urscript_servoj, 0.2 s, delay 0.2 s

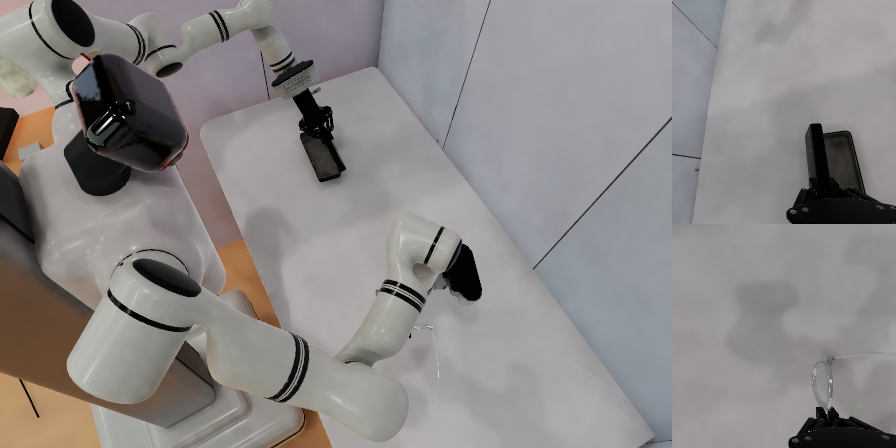R joints 38 95 -103 -82 -132 -101 237, 323 -250 85, -3 -1 -100, -43 -90 2, 6. L joints -32 -95 80 57 115 79 -69, 426 241 94, 27 -45 -85, -92 13 -36, 15. Camera 90 -429 919, 25 45 -86, 88 -48 0
servoj([0.6588, 1.6623, -1.8052, -1.4370, -2.3036, -1.7696, 4.1313]) # right
rq_move(233) # right
servoj([-0.5550, -1.6623, 1.3958, 0.9914, 2.0103, 1.3768, -1.2036]) # left
rq_move(194) # left

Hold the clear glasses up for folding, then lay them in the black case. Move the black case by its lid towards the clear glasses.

servoj([0.6005, 1.6137, -1.6919, -1.4936, -2.1533, -1.7757, 4.0309]) # right
rq_move(255) # right
servoj([-0.4641, -1.8682, 1.5273, 1.4519, 2.3604, 1.3514, -1.8580]) # left
rq_move(255) # left
